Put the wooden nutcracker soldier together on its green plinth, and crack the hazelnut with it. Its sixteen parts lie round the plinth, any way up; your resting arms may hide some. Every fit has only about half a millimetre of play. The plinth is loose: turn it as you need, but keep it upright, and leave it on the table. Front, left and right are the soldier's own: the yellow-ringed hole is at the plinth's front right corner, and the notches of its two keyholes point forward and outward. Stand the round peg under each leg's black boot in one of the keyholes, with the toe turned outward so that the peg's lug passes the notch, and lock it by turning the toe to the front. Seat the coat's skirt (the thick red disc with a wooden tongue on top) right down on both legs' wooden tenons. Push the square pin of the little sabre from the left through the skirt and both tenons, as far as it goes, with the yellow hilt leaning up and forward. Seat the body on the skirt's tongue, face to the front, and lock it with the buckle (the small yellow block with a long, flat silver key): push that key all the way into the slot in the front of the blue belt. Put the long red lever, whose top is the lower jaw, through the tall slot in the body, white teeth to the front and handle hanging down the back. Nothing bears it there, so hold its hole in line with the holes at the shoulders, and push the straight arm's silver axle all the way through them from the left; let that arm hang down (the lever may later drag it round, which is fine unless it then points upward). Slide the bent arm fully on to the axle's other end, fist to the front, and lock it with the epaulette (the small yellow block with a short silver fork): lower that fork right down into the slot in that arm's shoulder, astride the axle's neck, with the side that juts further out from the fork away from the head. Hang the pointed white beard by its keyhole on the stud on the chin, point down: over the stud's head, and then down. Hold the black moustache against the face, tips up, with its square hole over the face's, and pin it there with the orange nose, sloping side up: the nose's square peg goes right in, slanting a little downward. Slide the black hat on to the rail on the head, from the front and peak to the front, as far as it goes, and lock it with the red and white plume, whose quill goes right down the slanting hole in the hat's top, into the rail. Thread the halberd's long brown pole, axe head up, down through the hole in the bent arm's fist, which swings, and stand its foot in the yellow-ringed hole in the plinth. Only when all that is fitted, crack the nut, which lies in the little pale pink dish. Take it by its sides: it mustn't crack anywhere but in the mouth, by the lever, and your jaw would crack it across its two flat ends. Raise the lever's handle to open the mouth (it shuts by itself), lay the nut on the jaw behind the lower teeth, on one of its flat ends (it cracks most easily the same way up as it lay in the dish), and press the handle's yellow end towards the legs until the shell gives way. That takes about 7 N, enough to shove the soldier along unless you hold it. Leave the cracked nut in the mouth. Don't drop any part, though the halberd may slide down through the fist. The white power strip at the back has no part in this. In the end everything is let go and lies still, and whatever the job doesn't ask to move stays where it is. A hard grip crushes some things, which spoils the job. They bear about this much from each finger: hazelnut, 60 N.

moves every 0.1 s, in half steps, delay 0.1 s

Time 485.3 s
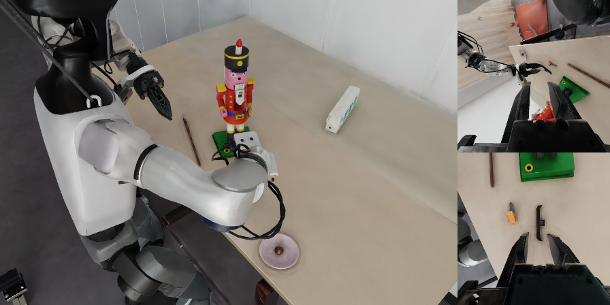C544 R508655387487586549597502524032e500592327 L466620406556559442483577562028e400579445

R501512509
R500512507
R499510505
R499508505
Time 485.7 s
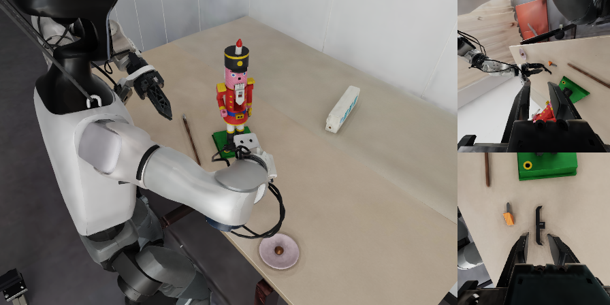C544 R508657389487586549597502523032e501594328 L466620406556559442483577562028e400579445

R500504504
hold
R500500500502500499468
R500500500502500499468
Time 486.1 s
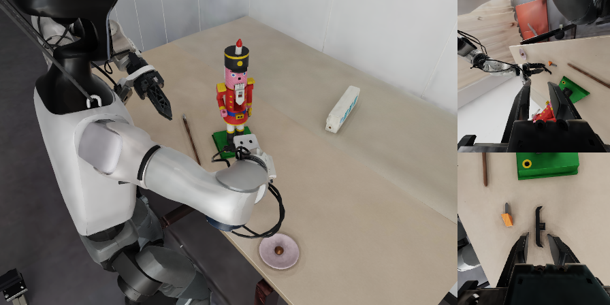C544 R508658389487586549597501523025e501595329 L466620406556559442483577562028e400579445

R500500500502500499482
R500498500500500500494
R500498500500500500495
R500498500500500500495
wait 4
R500494500 L505504497501504502500
R500490500 L509506495500506504500
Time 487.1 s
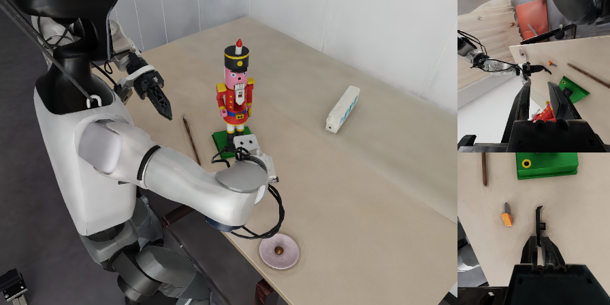C544 R509658389488586550597501523006e501595329 L466620406556559442483577562028e401580446

R500478500 L519514489499514510500
R497470502 L528518488497516515500
R493462504504494500494 L533520485498520517500
R490462506507488500494 L535518489498518517500
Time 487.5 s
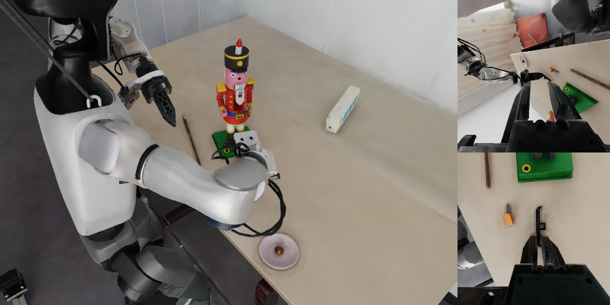C544 R509653389488586549597500524006e500592327 L470624403543562435484577562028e411580449

R483468507514478496494 L528514493500514512500
R478470510519470493494 L522508499501510509500
R477474511524462490494 L514502504
R474476511524458490494 L508496502
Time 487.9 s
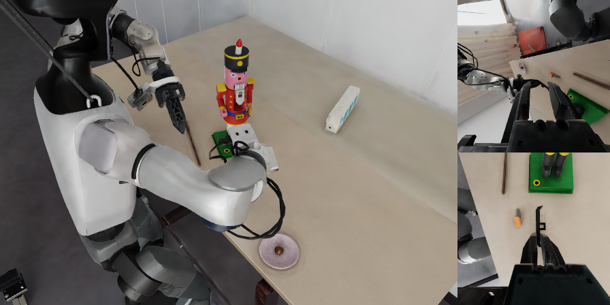C544 R506648389482582555592495538006e499590325 L474626401533564431483576563028e421581451

R474478511526458489494 L505494504
R479478508525458488494 L504494500
R478478506526458489494 L505496501
R478478506526458489494 L505494501
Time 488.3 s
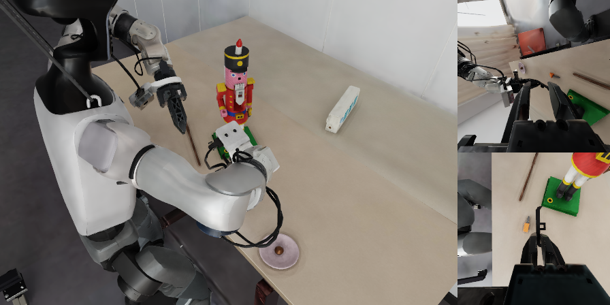C544 R501645391471574561579483559006e498591324 L474626401533565431483576563028e421581451

R476478507526458489494 L503496501
R475478508524458490494
R475478505524458490494
R475478505524460490494
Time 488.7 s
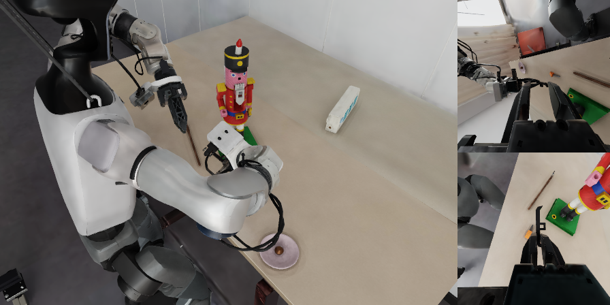C544 R496641392460567562561469573006e498593324 L474626401533565431483576563028e422581451

R477480504524460490494
R477480504524460490494
R479480503524462490494e504528511
R480482502521466492494e504526511
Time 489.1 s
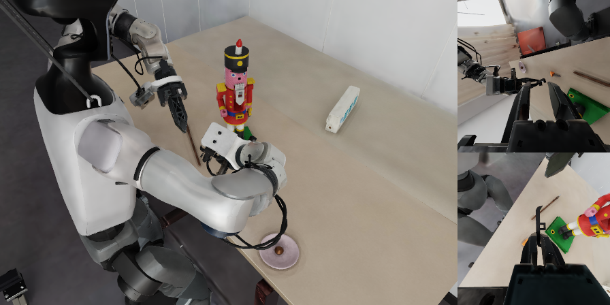C544 R492638392449561560542457580006e499595326 L474626401533565431484576563028e422581451

R485484502518474494494
R490484503517478493494
R489486502515478494494
R489486504515478494494
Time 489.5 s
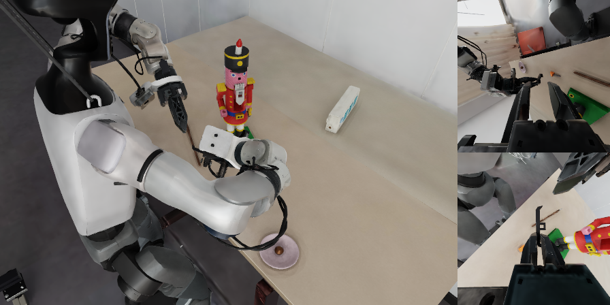C544 R489636392441557557525446581006e500599329 L475626401533565431484576563028e422581451

R490486503514482496494
R492490502511486498494
R497492502506492499494
R499494503
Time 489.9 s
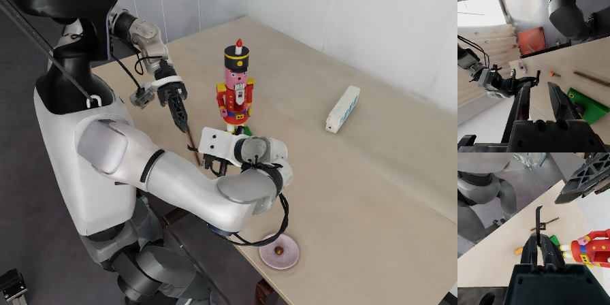C544 R488635393437556554517442579006e501600330 L475626401533565431484576563028e422581451

R502494503
R502496503
R502496503
R499494503
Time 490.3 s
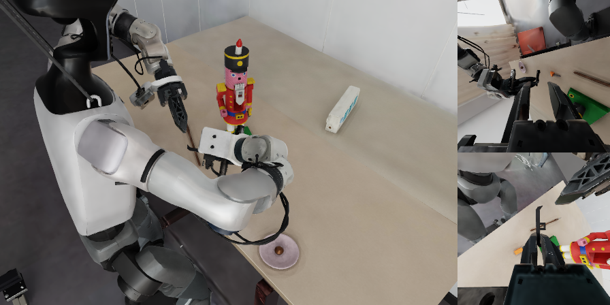C544 R488635393437556554515441579006e501600331 L475626401533565431484576563028e422581451

R499496503
R499496503
hold
hold
hold
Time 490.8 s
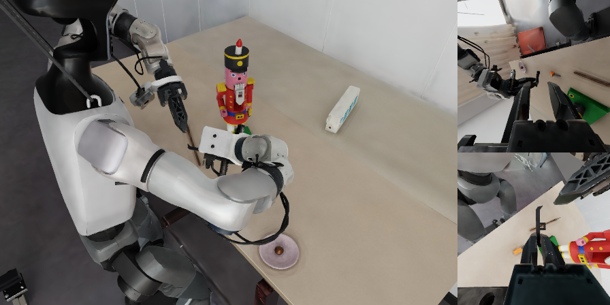C544 R488634393437555554516441579006e501600331 L475626401533565431484576563028e422581451

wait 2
L503506494497500499500
L505512488
L509520483495498499500
L510522481
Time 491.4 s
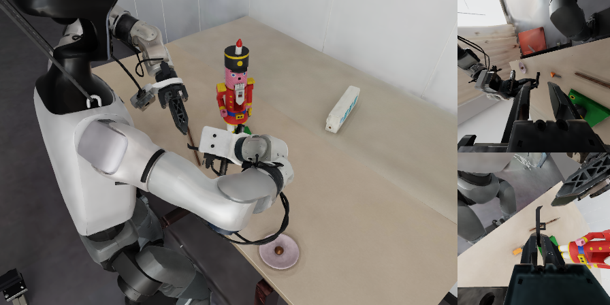C544 R488634393437555554516441579006e501600331 L475627400533564431484576562028e423582451

L509520483496498498500
L508518486
L506516487
L506514487
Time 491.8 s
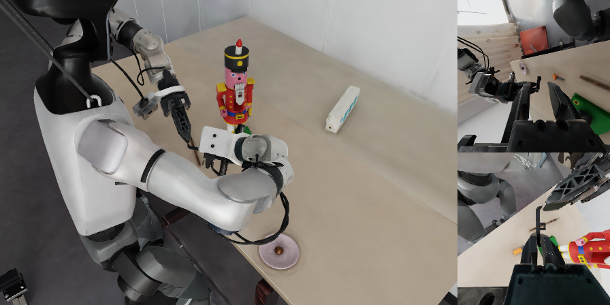C544 R488634393437555554516441579006e501600331 L477630397535562429484578561028e426584451

L503514489
L502516492
L502514492
L501512495
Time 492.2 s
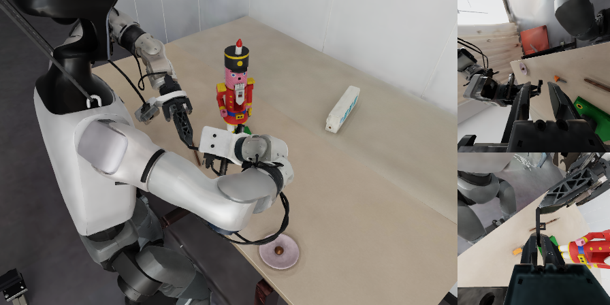C544 R488634393437555554516441579006e501600331 L478632395535562429484578560028e427586451

L501508497
L497506499501500502472
L497506499501500502472
L497504499501500502486
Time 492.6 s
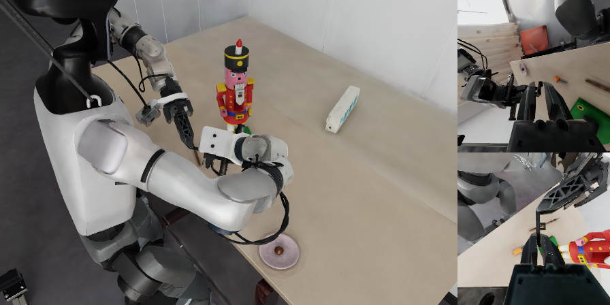C544 R488634393437555554516441579006e501600331 L478632395535562430484578561010e428586451

L499502498498500501495
L497502499498500501495
L497502499498500501495
hold
hold
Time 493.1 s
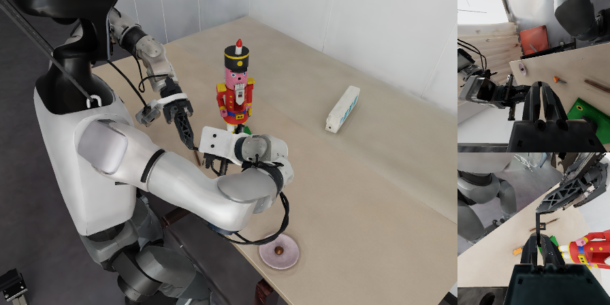C544 R488634393437555554516441579006e501600331 L478633395535562430484578560006e428586451

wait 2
R500500500500500500514
R500500500500500500511
R500500500500500500507
hold
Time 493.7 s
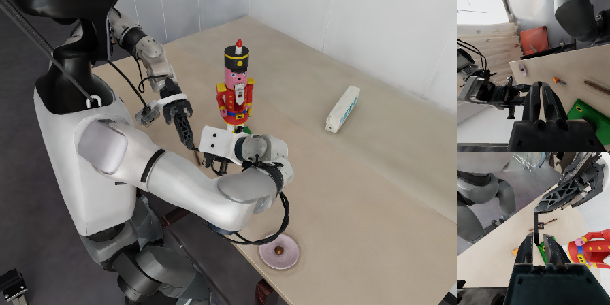C544 R488634393437555555517440578016e501600331 L478633395535562429483578560006e428586451

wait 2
R502500496
R506496494
R514488487
R522484482
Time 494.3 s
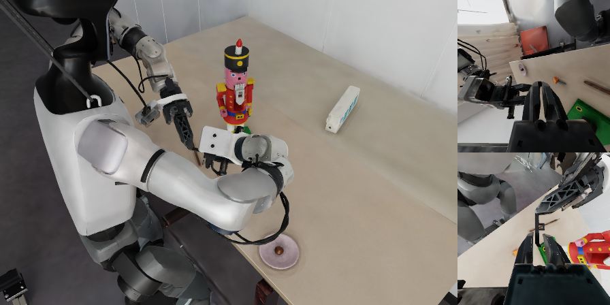C544 R488633392436555554516440579016e501600331 L478633395535562429483578560006e428586451

R522484482
R519486484
R512494488
R508498493
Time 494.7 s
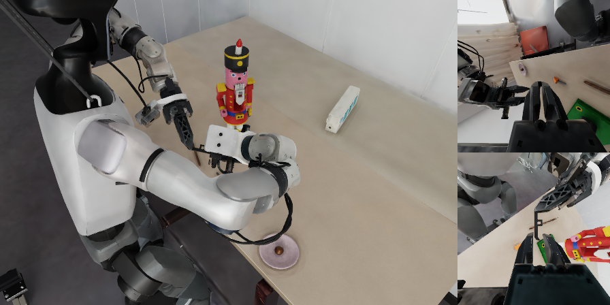C544 R491631390436555554516440578016e501599330 L478633395535562429483578560006e428586451

R505502497
R505502497
R503502498
R503502498
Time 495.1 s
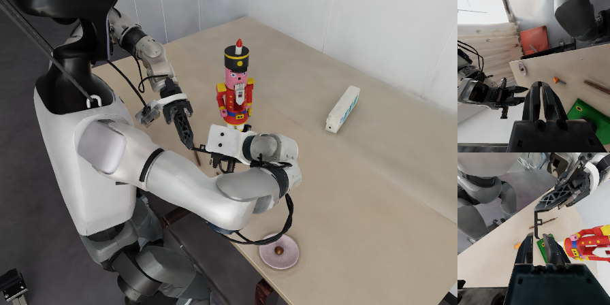C544 R491630390436554554516440579016e501598330 L478633395535562429483578560006e428586451

hold
hold
hold
hold
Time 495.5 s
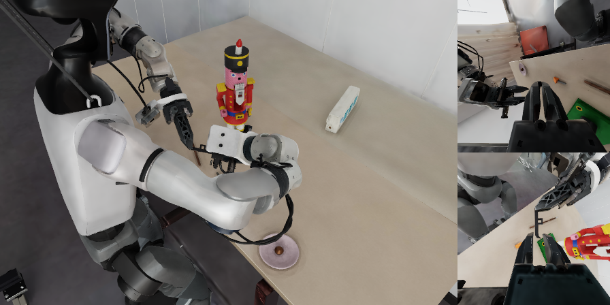C544 R491630390436555554516440579016e501598330 L478633395535562429483578560006e428586451

R504498495500502500516 L504496502504500500495
R507496489499502503516 L508492507511500498495
R510498485495510507509 L516484512520498498495
R513502483494516513500 L521476516525498499495
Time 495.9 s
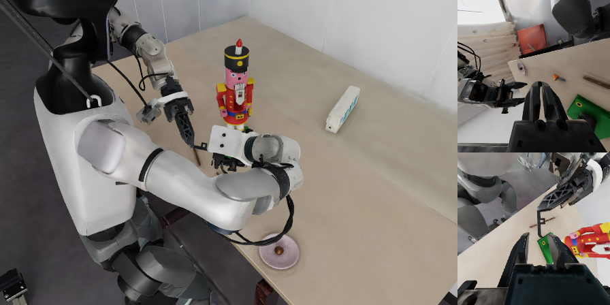C544 R493630388437554555518441579031e500598328 L479631396536566434485574566006e429584450

R510510485489526520500 L526470522532496500495
R507514492489532525500 L530468527537494499495
R503520494486536527500 L533466529538492498495
R502524496486536527500 L534466531538492498495
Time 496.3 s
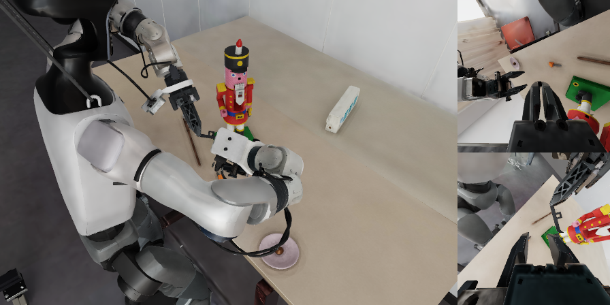C544 R495632386441551563539450577032e499597325 L484625400538579452486556581006e432577448

R502526496486536527500 L536466534538488498495
R502528496486536527500 L537464536540488497495
R502532496486536527500 L537462536539488496495
R502536496486536527500 L540460537538486494495
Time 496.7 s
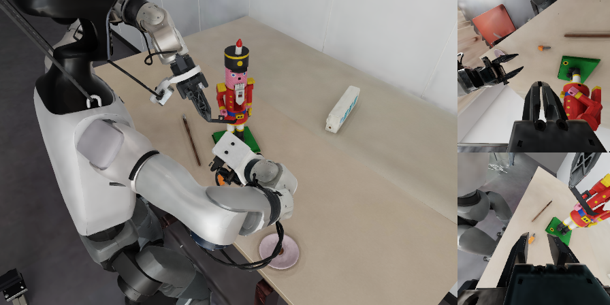C544 R496636385449548571563464569032e497596322 L490618406542587475484534593006e436569444

R504540495486538527500 L540460537536484495495
R503540494485536525500 L540462537536484495495e528480472
R500528496489524518500 L529474530524488498495e519492484
R500528496489522518500 L525476527520490495495
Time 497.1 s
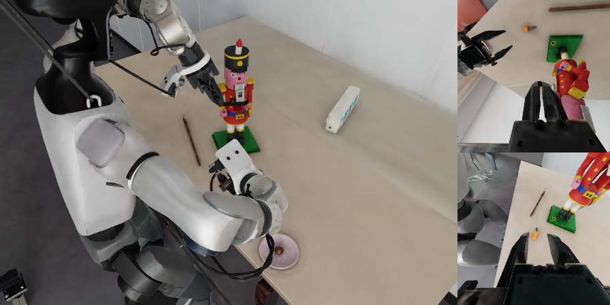C544 R497642385457547577578478558032e495596320 L495612410545589496479515597006e440565439

R500532496489522518500 L522476526519490496495
R499534494488522519500 L521476525520490495495
R497532495490520515500 L515482526514492496495
R495528496492516514500 L510490524508494498495
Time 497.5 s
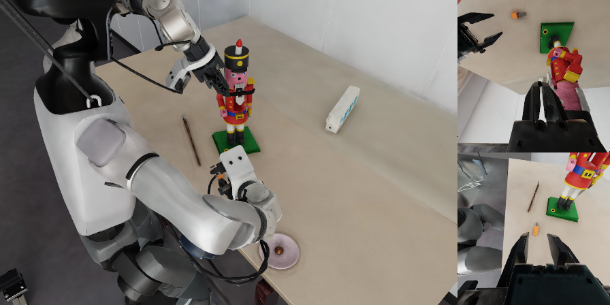C544 R498646384463548579587488548032e495597319 L498608413547588508476505597006e442563437

R495526496494514513500 L509492523506494499495
R495524496494512513500 L509492523508494498495
R494520494494510510500 L507494519505494497495
R494520494493508508500 L506496518
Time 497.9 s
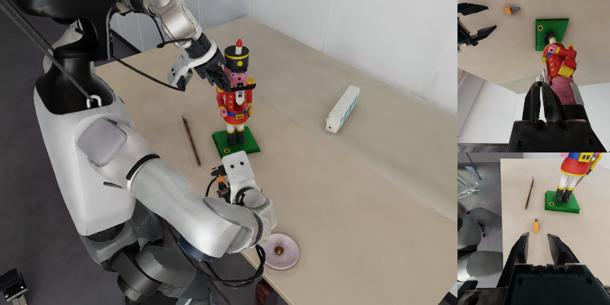C544 R498649384467548581591495540032e494598319 L499607415547587511474502597006e441563437

R494522494493508508500 L504496519
R494518497495506507500 L502498515
R493514495496504505500 L503498512
R493510495 L505500509
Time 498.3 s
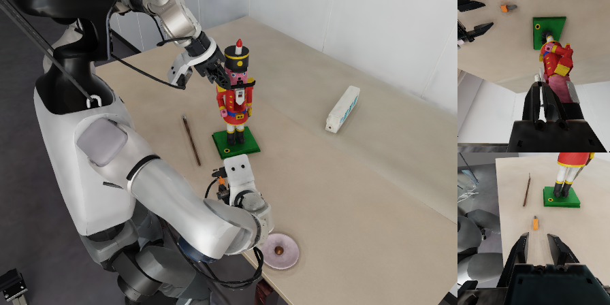C544 R499652384469549582593499536032e494599319 L498606417548587512473501596006e441563437

R493508495 L505500509
R491506496 L505500509
R493506495 L504500507
R493506495 L503502505
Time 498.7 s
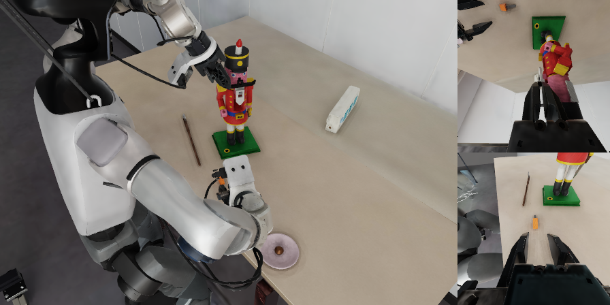C544 R498652384469549581594500535032e494599319 L499606418548587513473500596006e441563437

R496504498
R496502498
hold
hold
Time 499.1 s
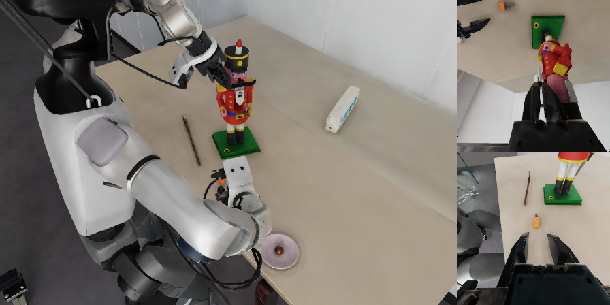C544 R498652383469550581594500535032e494599319 L499607418548587513472500596006e441563437

hold
hold
R499504505
R496508514
R494514525503498501500
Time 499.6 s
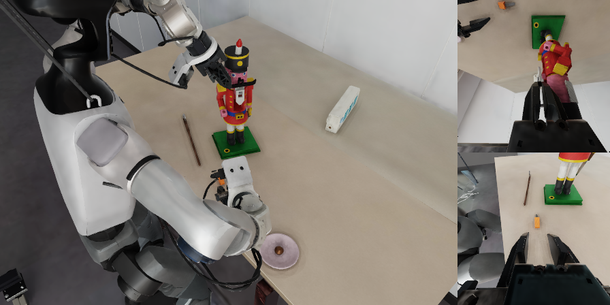C544 R497653384469550581594501535032e494600319 L499607418548587513472501596006e441563437

R491516528
R497512523
R498510517
R498510517
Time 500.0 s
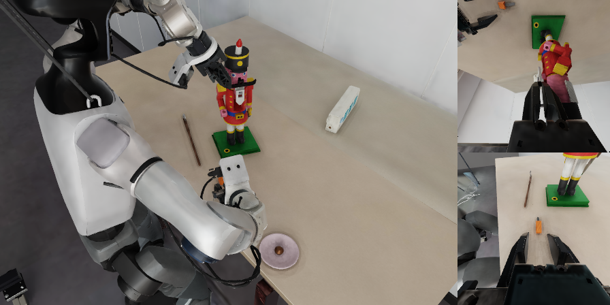C544 R496655388468548581593501536032e495603321 L499607418548587513472501596006e441563437

R498510517
R499508514
R499508514
R499508514
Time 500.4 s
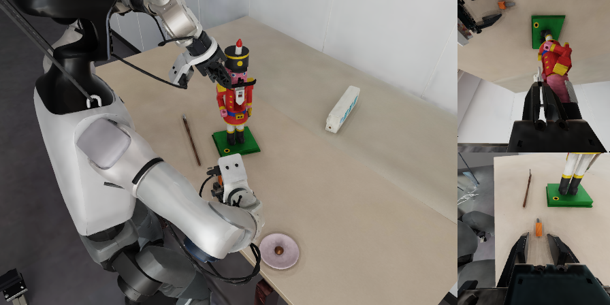C544 R495657390468549581593501536032e495605322 L499607418548587513472501596006e441563437

R499506514
R500506512
R501502509
R501500506
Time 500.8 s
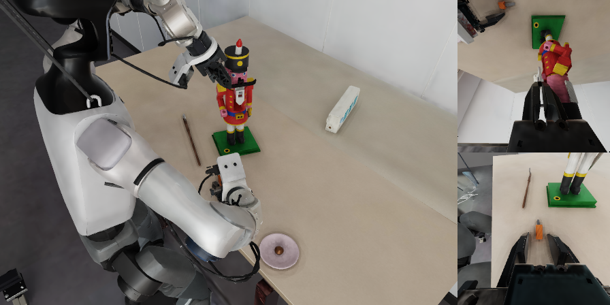C544 R494658392468548581593501536032e496606323 L499607418548587513472501596006e441563437

R502500503499500498468
R502500503499500498468
R501500502500500500482
R498500501500500500490
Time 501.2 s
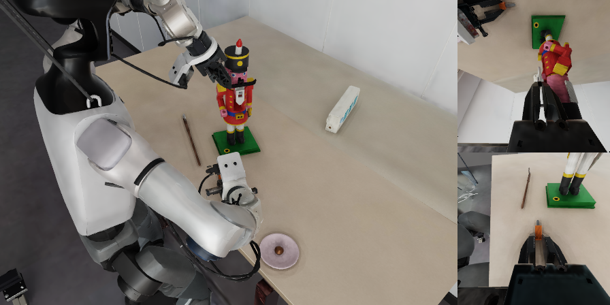C544 R495658392469549581593500536010e496606323 L499607418548587513472501596006e441563437

R500500500500500500490
R500500500500500500490
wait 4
R500496500 L501498495
R500490500 L502500492
R500478500 L503498494
R501466502 L502496496
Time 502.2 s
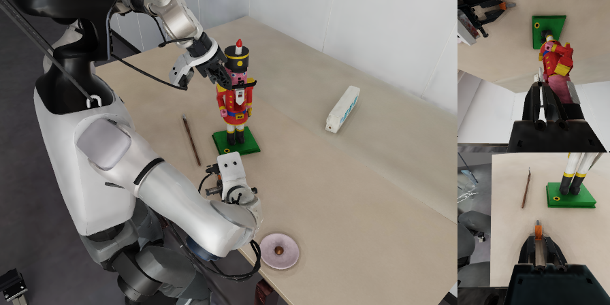C544 R494657392468550581593500536010e496604323 L499607417548587513473500596006e441563437

R513450514502502499490 L499496503
R525440523502504499490 L498496508
R539432531502506496490 L498496508
R544432532502508496490 L498498504
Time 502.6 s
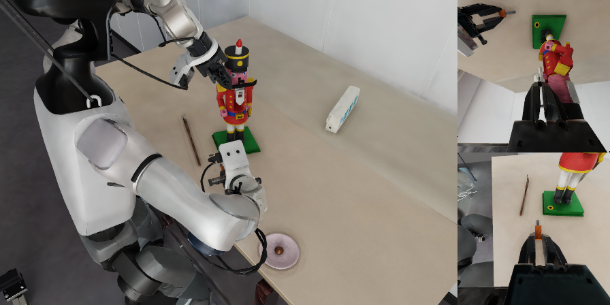C544 R498649394471551581593498535010e497599323 L499607418548587513472501596006e441563437

R545434534502508496490
R541430531503508498490
R540424530504506500490
R538418529505506501490
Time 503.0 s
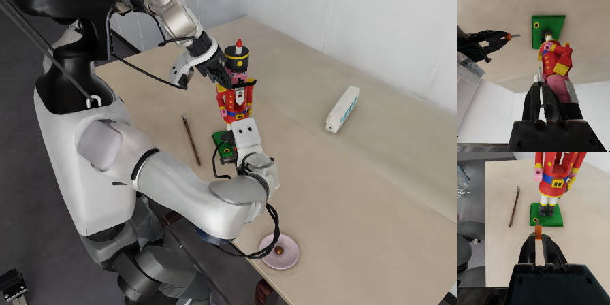C544 R505638399474552581595496532010e498594324 L499607418548587513472501596006e441563437

R528438521505506501490
R523436516506506503490
R521424516506504503490
R520406518509504504490
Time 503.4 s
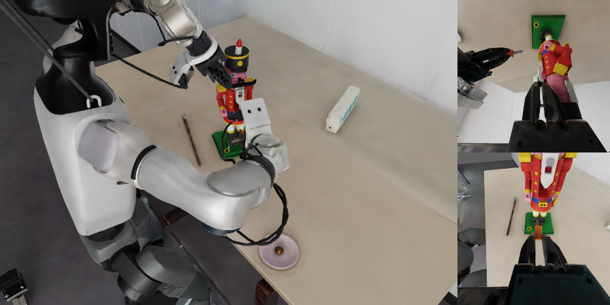C544 R508629402475551582595497531010e499591325 L499607418548587513472501596006e441563437

R514430513506504503490
R508434509507502505490
R503432510509500504490
R502428511511500503490
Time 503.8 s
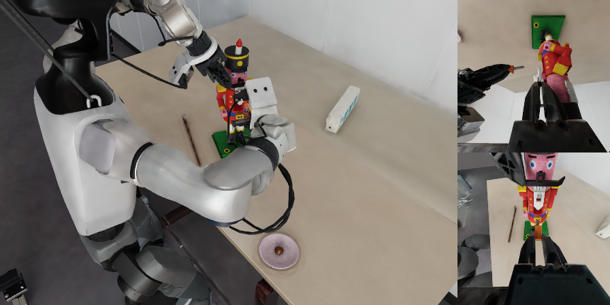C544 R510619404474549583595499531010e499587325 L499607418548587513472501596006e441563437

R502438511509502504490
R502452508508502502490
R501458509508500502490e501502502
R499462510508500502491e502504503
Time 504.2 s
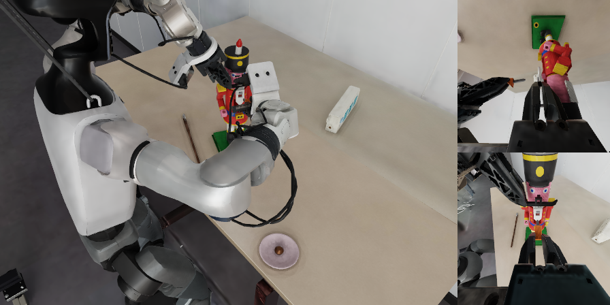C544 R509611405473547584595500530010e498585325 L499607418548587513472501596006e441563437

R500460512507500500491
R500462512507500500491
R498464513507500500491
R501470509507500500491
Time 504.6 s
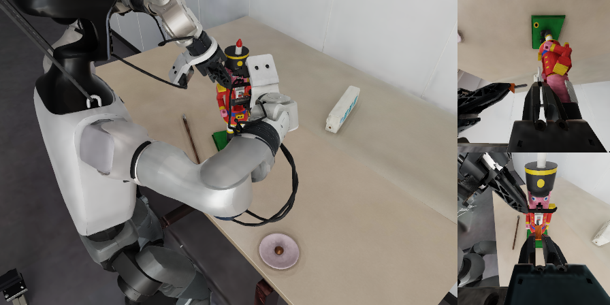C544 R508608406472546584595501531010e499585326 L499607418548587513472501596006e441563437

R502476511507500500491
R500480516507500500491
R501480513508502498491
R505480509508502498491
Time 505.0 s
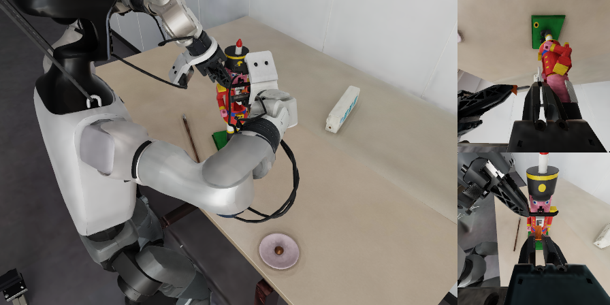C544 R508607407471546584595502532010e499585327 L499607418548587513472501596006e441563437

R503480505506502499491
R501480506506500499491
R501480506506500499491
R503480505506500499491
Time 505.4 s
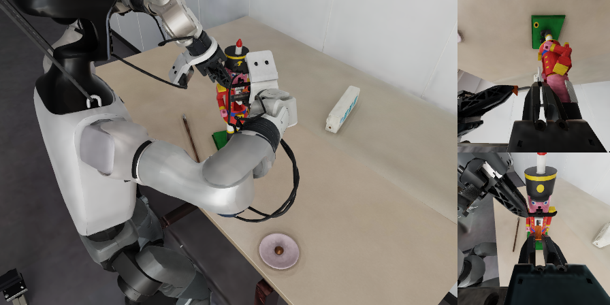C544 R508607407472545585595501531010e499585327 L499607418548587513472501596006e441563437

R502484503
R502490503
R501494502
hold
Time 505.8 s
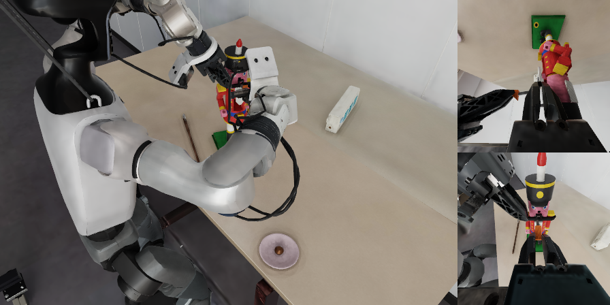C544 R508605408472544585595500531010e499585327 L499607418548587513472501596006e441563437

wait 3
R501500502 L499500503
R500500504 L499500505
R500500507502502499490 L498500508
R499500510500504500490 L499500510497502499495
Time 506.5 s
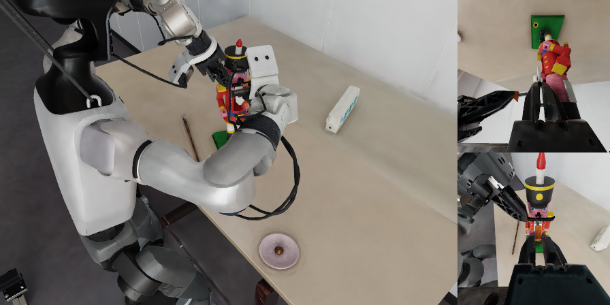C544 R508605408472543586595500531010e499585327 L499606419548587513472501596006e440563437

R499500510499504498490 L499500510
R496502509 L501500509
R496502505 L500500504
R497502502 L500502504
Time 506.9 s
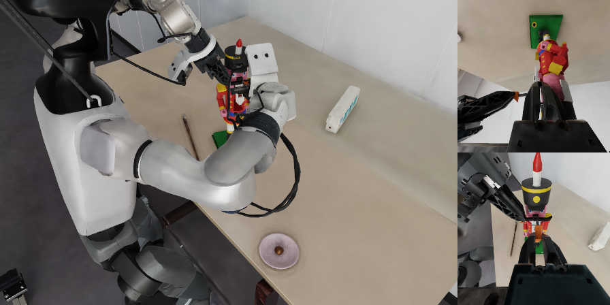C544 R509604410475543587596499528010e500585328 L498606420548587512473501596006e439563438

L500502504
hold
R497502499
hold
